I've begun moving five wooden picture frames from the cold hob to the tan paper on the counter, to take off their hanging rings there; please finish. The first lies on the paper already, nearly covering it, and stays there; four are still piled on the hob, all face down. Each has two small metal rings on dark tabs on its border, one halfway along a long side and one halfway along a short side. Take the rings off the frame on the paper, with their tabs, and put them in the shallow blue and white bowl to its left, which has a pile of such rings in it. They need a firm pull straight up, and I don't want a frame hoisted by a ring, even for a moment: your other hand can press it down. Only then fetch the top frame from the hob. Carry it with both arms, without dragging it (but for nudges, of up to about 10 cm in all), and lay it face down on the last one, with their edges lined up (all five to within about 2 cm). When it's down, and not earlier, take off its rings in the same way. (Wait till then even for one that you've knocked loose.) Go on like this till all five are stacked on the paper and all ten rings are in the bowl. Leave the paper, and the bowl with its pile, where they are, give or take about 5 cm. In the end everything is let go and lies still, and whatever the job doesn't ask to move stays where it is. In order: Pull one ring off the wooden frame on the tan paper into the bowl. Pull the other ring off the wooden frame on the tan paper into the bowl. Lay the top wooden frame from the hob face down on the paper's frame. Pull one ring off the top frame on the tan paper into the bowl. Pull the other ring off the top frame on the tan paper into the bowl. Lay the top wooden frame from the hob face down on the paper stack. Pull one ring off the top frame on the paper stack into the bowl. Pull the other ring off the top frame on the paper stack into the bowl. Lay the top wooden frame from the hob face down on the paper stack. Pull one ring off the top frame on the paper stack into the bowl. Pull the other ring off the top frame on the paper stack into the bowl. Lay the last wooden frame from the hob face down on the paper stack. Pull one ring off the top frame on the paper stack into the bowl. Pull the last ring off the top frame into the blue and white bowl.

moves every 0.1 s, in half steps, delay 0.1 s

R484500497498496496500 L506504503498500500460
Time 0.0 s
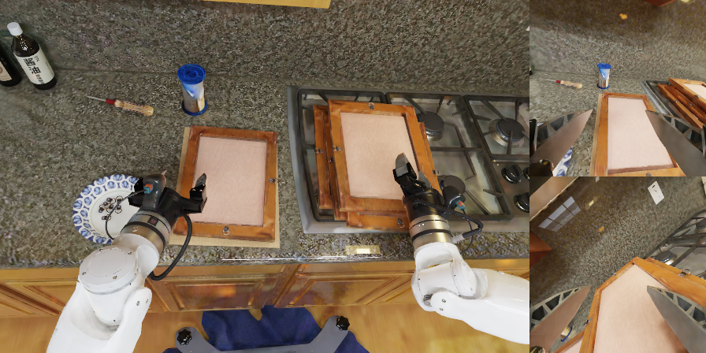C559 R609673362506513599577563487085e667633254 L478677351519540590598484486086e442678214

R470502493499494494500 L512506505496500502460
R433502482497486488500 L519512508492500503467e481456512
R404506475494480479500e477492536 L525516510490500503486e478448518
R378504469494474475500e466488547 L535528515486498505500
R369506464494472475500 L549534519483498507500
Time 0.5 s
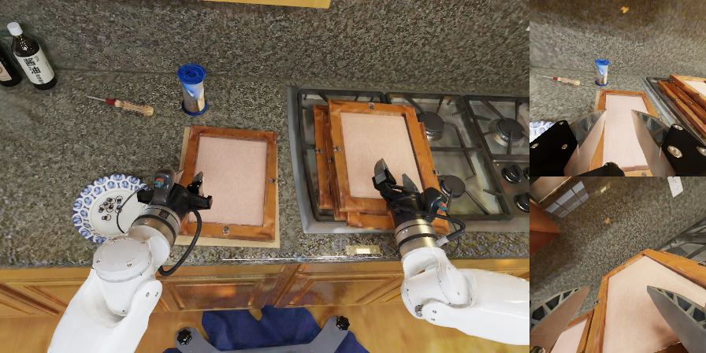C559 R591674358496517599586551495085e662630260 L483680354517547587598485489039e441674221

R361506463492470473500 L564536524481500506500e520502586
R361504463492470473500 L568538526477500506500e526492593
R365516463494470473500 L566540526475500508500
R369530466495470471500e420484557 L568540528477500508500
R378558469493472471500e419498555 L566538528477500508500
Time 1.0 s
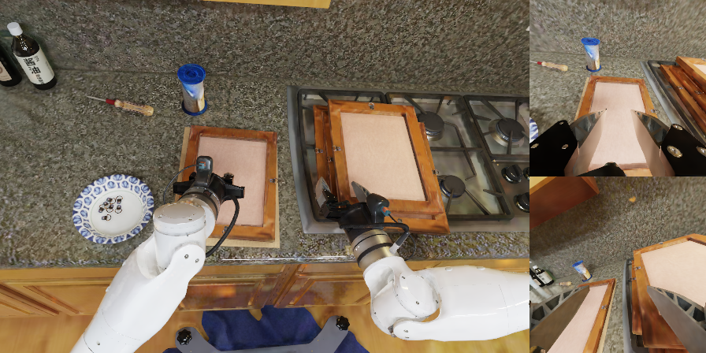C559 R557679348476527593595528517085e645624274 L499689360513564576599489492039e449673243

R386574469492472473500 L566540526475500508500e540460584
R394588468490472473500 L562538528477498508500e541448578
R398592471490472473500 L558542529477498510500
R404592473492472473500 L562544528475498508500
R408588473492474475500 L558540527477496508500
